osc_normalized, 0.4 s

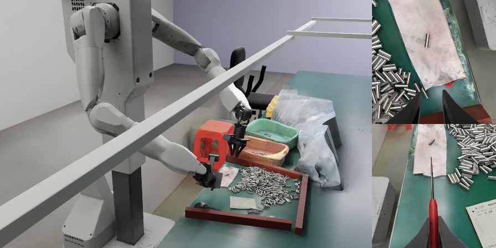R 566 -164 86, -4 79 -62, 100 5 0, 10. L 565 131 96, -9 -25 -96, -94 33 0, 25. Base. Camera 1042 -1500 873, -39 85 -34, 91 42 0

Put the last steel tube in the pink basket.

[0.000, 0.000, 0.000, 0.000, 0.000, 0.000, 1.00, -0.030, -0.217, -0.119, 0.004, -0.009, -0.120, 0.45, 0.000, 0.000, 0.000]
